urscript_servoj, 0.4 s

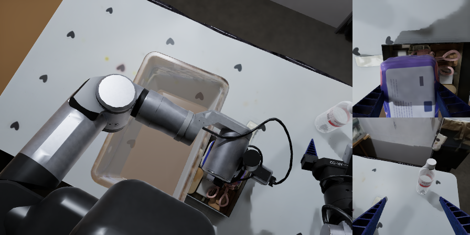R joints 0 -49 -14 -127 -51 59 -86, 449 -323 247, 81 21 -55, 27 -96 4, 103. L joints -86 14 -79 -82 71 71 92, 310 -127 103, 5 -21 -98, -100 3 -6, 78. Camera 149 -32 1105, 21 11 -97, 45 -89 0
servoj([0.0040, -0.8609, -0.2376, -2.2167, -0.8851, 1.0370, -1.4952]) # right
rq_move(0) # right
servoj([-1.4989, 0.2503, -1.3777, -1.4379, 1.2476, 1.2313, 1.6056]) # left
rq_move(62) # left

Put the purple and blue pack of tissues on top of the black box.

servoj([-1.4841, 0.2331, -1.3911, -1.4005, 1.2373, 1.2114, 1.6243]) # left
rq_move(133) # left
